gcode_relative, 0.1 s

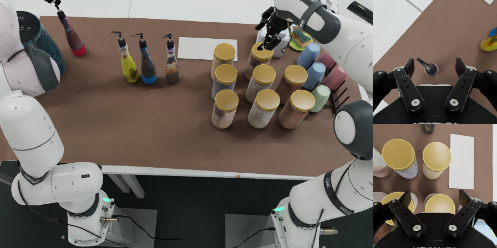R 581 -221 261, 11 42 -90, 99 4 13, 88. L 704 571 317, 31 -41 -86, -77 -64 3, 72. Camera -196 18 1077, 44 2 -90, 5 -100 0

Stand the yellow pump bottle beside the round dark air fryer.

T2 G91 G1 X-2.5 Y-13.0 Z-0.7 A-2.0 B-1.4 C-1.7 S72.0
